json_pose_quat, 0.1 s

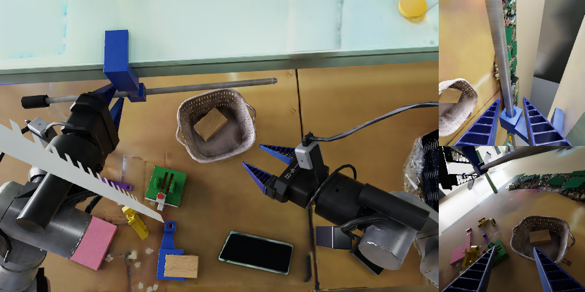R 398 -72 252, 54 77 -33, 69 -63 -35, 59. L 503 200 337, 87 -12 -48, 49 3 87, 36. Camera 253 2 924, 24 0 -97, 0 -100 0
{"right": {"position": [0.398, -0.072, 0.252], "rotation": [0.359, -0.782, -0.234, -0.452], "gripper": 0.059}, "left": {"position": [0.503, 0.200, 0.337], "rotation": [0.400, 0.623, 0.595, 0.314], "gripper": 0.036}}

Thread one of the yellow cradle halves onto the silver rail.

{"right": {"gripper": 0.060}, "left": {"position": [0.490, 0.202, 0.340], "rotation": [0.398, 0.624, 0.596, 0.313]}}
